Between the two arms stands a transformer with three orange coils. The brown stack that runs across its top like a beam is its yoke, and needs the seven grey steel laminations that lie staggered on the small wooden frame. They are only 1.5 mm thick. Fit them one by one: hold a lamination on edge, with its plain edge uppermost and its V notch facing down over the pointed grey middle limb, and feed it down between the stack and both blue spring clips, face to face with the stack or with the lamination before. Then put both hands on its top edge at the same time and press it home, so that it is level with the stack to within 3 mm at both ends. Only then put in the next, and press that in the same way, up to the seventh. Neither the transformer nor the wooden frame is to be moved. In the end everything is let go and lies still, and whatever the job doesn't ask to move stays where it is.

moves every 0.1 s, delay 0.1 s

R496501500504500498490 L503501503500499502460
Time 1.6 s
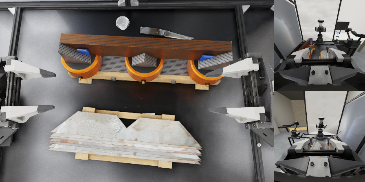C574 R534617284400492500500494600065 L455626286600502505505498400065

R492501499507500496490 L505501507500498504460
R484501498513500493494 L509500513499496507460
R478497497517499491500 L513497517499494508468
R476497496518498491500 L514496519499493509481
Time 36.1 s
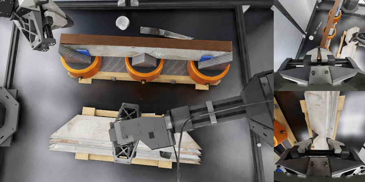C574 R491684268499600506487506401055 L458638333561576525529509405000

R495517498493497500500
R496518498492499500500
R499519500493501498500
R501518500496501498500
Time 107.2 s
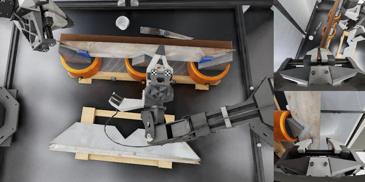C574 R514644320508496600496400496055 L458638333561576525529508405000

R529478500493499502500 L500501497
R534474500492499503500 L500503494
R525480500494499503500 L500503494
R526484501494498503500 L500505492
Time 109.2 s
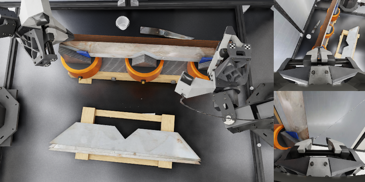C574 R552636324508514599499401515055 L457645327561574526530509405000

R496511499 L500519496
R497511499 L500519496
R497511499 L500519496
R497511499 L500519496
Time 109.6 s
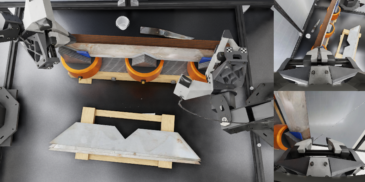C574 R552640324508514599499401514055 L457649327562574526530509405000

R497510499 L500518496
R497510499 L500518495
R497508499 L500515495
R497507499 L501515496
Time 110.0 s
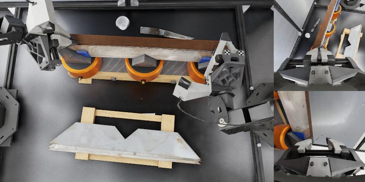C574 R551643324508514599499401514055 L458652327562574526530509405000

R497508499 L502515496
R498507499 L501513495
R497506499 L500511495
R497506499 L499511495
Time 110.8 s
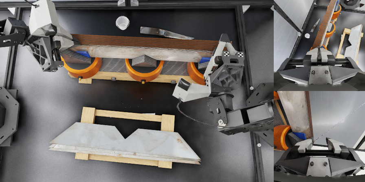C574 R551643324507513599499401513054 L459653327563573527530509405000

R498506500 L498509496
R498506500 L499508496
R498506500 L499508496
R498506500 L498509496
R498506500 L498509496
R498506500 L499508496
R498506500 L498509496
R498506500 L498509496
R498506500 L499508496
R498506500 L499508496
R498506500 L498509496
R497500493494499500500 L498504496
R496493486489499500500 L498499496
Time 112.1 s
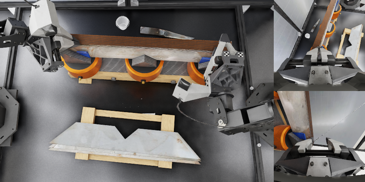C574 R551643324507513599499401513054 L459653327563573527530510405000

R493484477485497495500 L499490499
R490477472484494491500 L499482501
R488476471486491489500 L501473506
R487477472488489487500 L502467511
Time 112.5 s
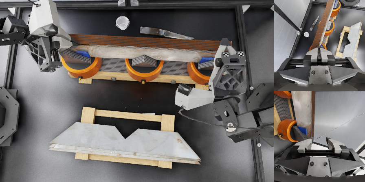C574 R550640317506529595486406530055 L458652326560577524527509404000

R485481474490488487500 L501466517
R484484475491487487500 L501465519501499497500
R483488476492485488500 L501472517
R482491477492484488500 L502479515
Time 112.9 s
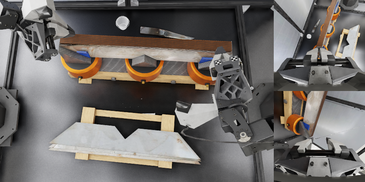C574 R547635309499540592462415537055 L458643330560576524528508404000

R480494477492484488500 L502486510
R479496478493483489500 L502489506
R477499478493482489500 L502492504
R476502478494482489500 L502493504
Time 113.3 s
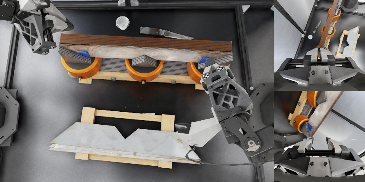C574 R542635302490549586440428534055 L458640332560576524528508404000

R475504479494482489500 L502493504
R475506480495481488500 L501493504
R474508480495481489500 L501495503
R473509480495481489500 L500497502
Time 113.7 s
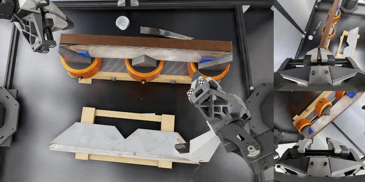C574 R535637295481557580422442524055 L458639332561576524528508404000

R473510480495481489500 L500498501
R473511481496481489500
R472512482496481489500
R472513482496481489500
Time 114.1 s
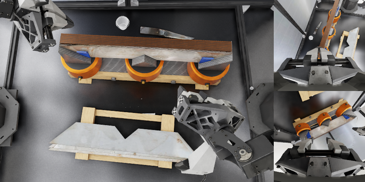C574 R528643289473565571410457506055 L458639333561575525528508404000

R472514483496482488500
R472514484497482488500
R472515485497482488500
R472515485496482488500
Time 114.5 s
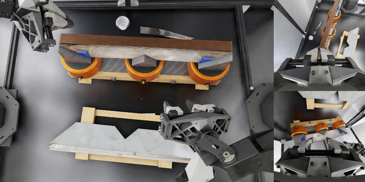C574 R520649282470572562405474484055 L458639333561575525528508404000

R472515486496483488500
R472515486496484488500
R472515485496484487500
R473516486496484487500
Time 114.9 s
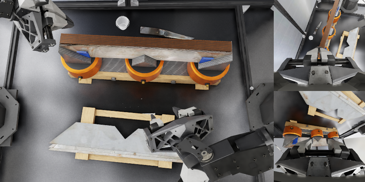C574 R513656277471580553407491464055 L458639333561575525528508404000

R474515486495484487500
R474515486495484487500
R474515487494484488500
R475515487494484488500
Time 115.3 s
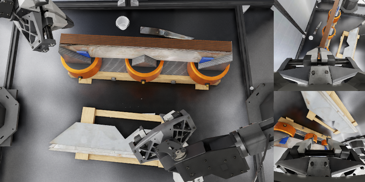C574 R506663272478587544417507445055 L458639333561575525528508404000

R476515488493483488500
R476514487493483488500
R478514489493483489500
R479514489492484489500
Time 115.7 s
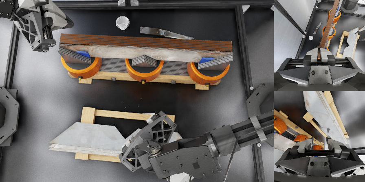C574 R500671268485593535434517427055 L458639333561575525528508404000

R480514489492483490500
R480514491492483491500
R481514491491482492500
R482514492491482492500
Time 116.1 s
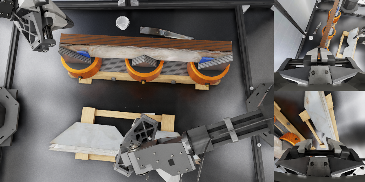C574 R495678264494597524455519413055 L458639333561575525528508404000

R484514493490482494500
R486513494491483495500
R488507497493488498500
R489505497493491500500
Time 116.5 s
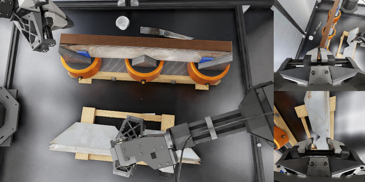C574 R493685262500599514478514404055 L458639333561575525528508404000

R489503497492493501500
R489503499492493502500
R490502499493494502500
R491501499494495502500
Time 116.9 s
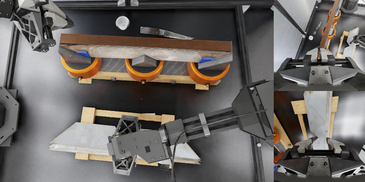C574 R491689261501600507488507401055 L458639333561575525528508404000

R492502499493497502500
R493502499492499503500
R494502501493501503500
R496500502496501502500
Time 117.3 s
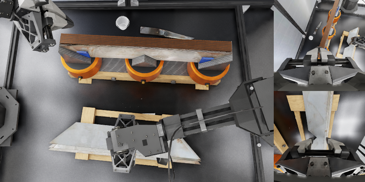C574 R490691260501600500492500400055 L458639333561575525528508404000

R496497501
R496496500
R497496500
R497495500
R497495500
R497495501
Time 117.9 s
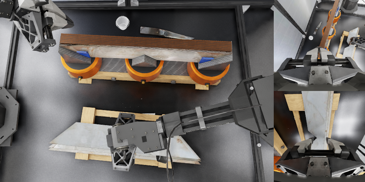C574 R490692260500600497491497400055 L458638333561575525528508404000

R497495501
R497496500
R497496500
R497496500
R497496500
R498497500
R499498499
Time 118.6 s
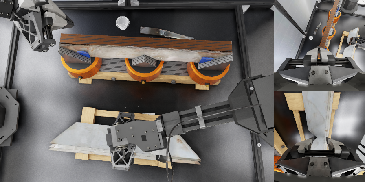C574 R489691261500600497491497400055 L458638333561575525528509404000

R499498499
R499498499
R499498499
R500498499
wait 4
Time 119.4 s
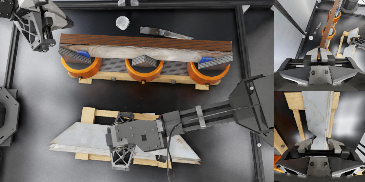C574 R489691261499600497491497400055 L458638333561575525528509404000

hold
R501505500
R500508501
R500510501499501499500
R502511501
R503513501
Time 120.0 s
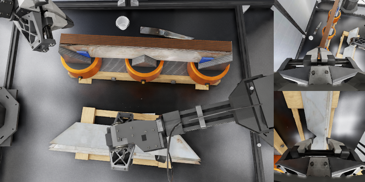C574 R488691260497600496491496400055 L458638333561575525528509404000

R504516502
R504517503
R505518503
R506517503500501497500
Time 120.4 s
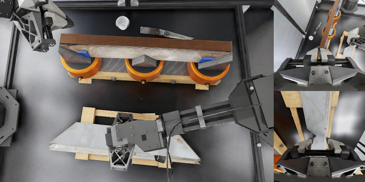C574 R487691260496600495491495401055 L458638333561575525528509404000

R506516502500500497500
R505514502501500497500
R505514503501500497500
R506513502501501497500
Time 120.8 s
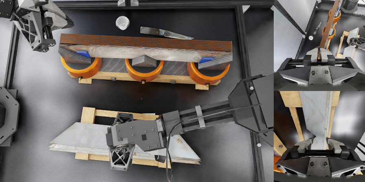C574 R487692260496600495491495401055 L458638333561575525528509404000

R506514502500501496500
R504510502500500497500
R503506502
R502503501
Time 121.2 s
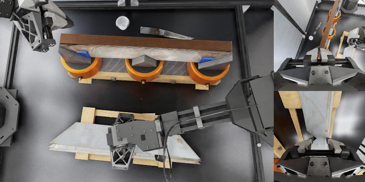C574 R488695261498600496491495401055 L458638333561575525528509404000

R501502501
R501502501
R501502501
R501502501
R501502501
R501502501
R501502500
R501502500
hold
R501502500
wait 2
R501502500
R501502500501500499475
R501501500501500500475
R501502502501500500486
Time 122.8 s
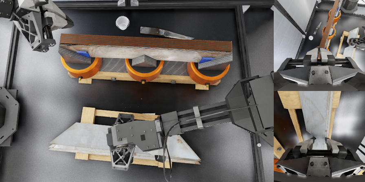C574 R489695260498600495491495401044 L458638333561575525528509404000

R501502503501501500488
R500501503501501500488
R500501503501501500488
R501502503
R501502503
R501502503
R500501503
R500498503
R501496503
R501487503506501499490
R501477503511501499490
R499463500516502500490
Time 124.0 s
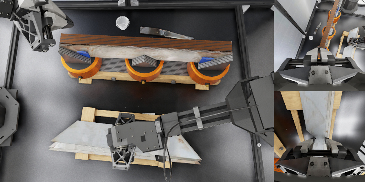C574 R490694262501600500490500401043 L458638333561575525528509404000

R495452493519503502490
R495448489517508505490
R496448489515513508490
R496449491512516511490
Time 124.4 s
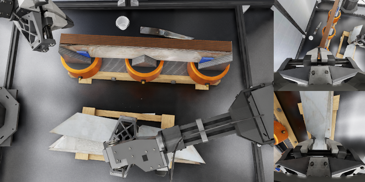C574 R491683263504598521481521404043 L458638333561575525528509404000

R496447492510516514490
R496445491509515516490
R496443490509515518490
R498445489508515520490
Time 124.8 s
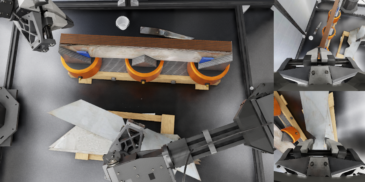C574 R491673262501594535458532415043 L458638333561575525528509404000

R499448489507514520490
R499450491507514521490
R500451493507514521490
R500453493506513522490
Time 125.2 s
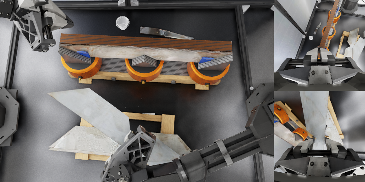C574 R492663261493588546437532430043 L458638333561575525528509404000

R501455494506512522490
R502458495506512523490
R504461496506512522490
R504464497505512522490
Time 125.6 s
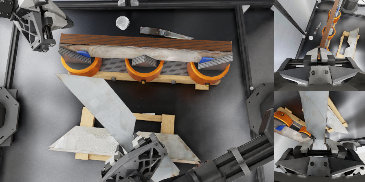C574 R492654261484581557419522445043 L458638333561575525528509404000

R504466499505512522490
R504467501505512522490
R505468501505511523490
R505471502505511523490
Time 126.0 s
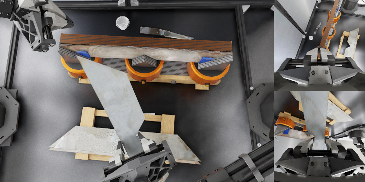C574 R493648262478572566408507462043 L458638333561575525528509404000

R505472502504511523490
R505474504504512522490
R505475506504512522490
R505476508504512522490
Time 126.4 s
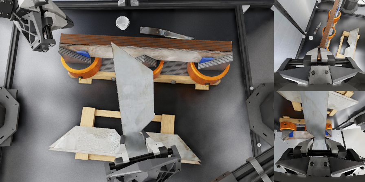C574 R494644264474561575403487478043 L458638333561575525528509404000

R505477509504512522490
R505478510504512523490
R504480510505512523490
R504481512505512522490
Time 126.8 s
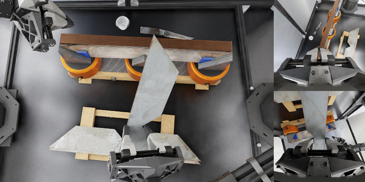C574 R496642269476551583406467493043 L458638333561575525528509404000

R504483513505513521490
R503487516506513521490
R503490518506513521490
R502493521507513520490
